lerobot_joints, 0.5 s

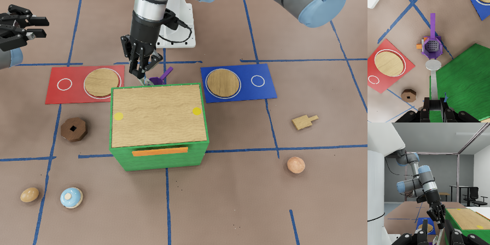R joints 47 -84 87 50 121 34, 350 -310 342, 1 100 0, 100 -1 1, 36. L joints -22 -142 -100 -94 -89 143, 404 -84 219, 32 -27 -91, 65 76 0, 24. Camera 844 2 810, -41 7 -91, 6 100 4
{"right_j1.pos": 47.1, "right_j2.pos": -83.5, "right_j3.pos": 87.3, "right_j4.pos": 49.6, "right_j5.pos": 120.5, "right_j6.pos": 33.6, "right_grip.pos": 41, "left_j1.pos": -21.5, "left_j2.pos": -141.6, "left_j3.pos": -99.5, "left_j4.pos": -93.9, "left_j5.pos": -88.9, "left_j6.pos": 142.6, "left_grip.pos": 28}

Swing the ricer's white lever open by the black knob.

{"right_j1.pos": 47.1, "right_j2.pos": -83.5, "right_j3.pos": 87.3, "right_j4.pos": 49.6, "right_j5.pos": 120.5, "right_j6.pos": 33.6, "right_grip.pos": 41, "left_j1.pos": -22.4, "left_j2.pos": -143.4, "left_j3.pos": -96.0, "left_j4.pos": -95.8, "left_j5.pos": -89.8, "left_j6.pos": 143.0, "left_grip.pos": 0}
